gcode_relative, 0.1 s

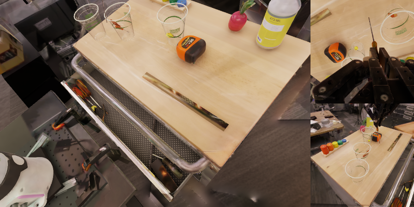R 509 119 230, 23 -22 -95, 44 89 -10, 11. Camera 320 -372 451, 20 46 -86, 71 -68 -20

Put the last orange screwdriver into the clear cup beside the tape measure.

G91 G1 X4.8 Y5.7 Z0.7 A0.2 B0.2 C1.2 S0.0
